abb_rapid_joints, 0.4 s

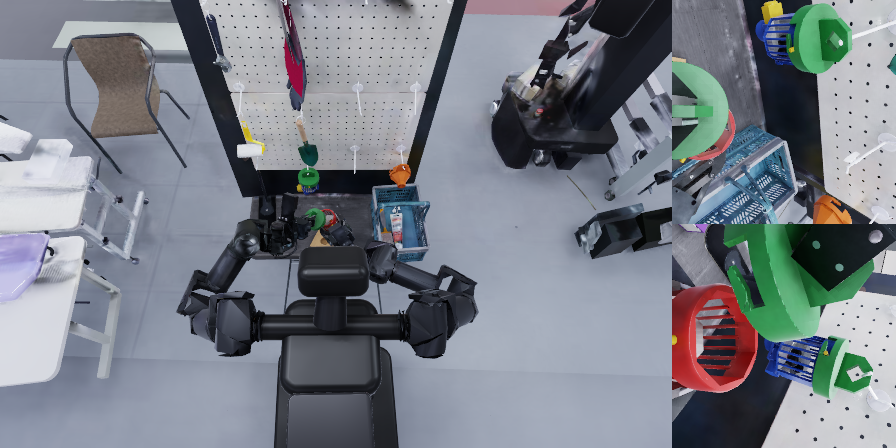R joints -28 -36 67 -115 -37 23 -35, 460 15 251, 83 46 -32, 54 -80 25, 63. L joints -17 36 -18 -132 98 61 54, 421 79 348, 65 -44 -62, -40 -89 21, 8. Camera -184 -17 1480, 46 1 -89, 0 -100 0
T_ROB_R: MoveAbsJ [-28.4,-36.4,66.7,-115.1,-36.7,23.2,-35.2], vmax, fine, tool0;
T_ROB_R: g_MoveTo 62.7;
T_ROB_L: MoveAbsJ [-17.1,35.8,-18.0,-131.9,98.1,60.6,54.5], vmax, fine, tool0;
T_ROB_L: g_MoveTo 8.2;

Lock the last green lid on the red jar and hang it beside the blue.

T_ROB_R: g_MoveTo 21.8;
T_ROB_L: MoveAbsJ [-18.1,33.5,-20.1,-130.8,95.1,60.0,53.9], vmax, fine, tool0;
T_ROB_L: g_MoveTo 0.0;
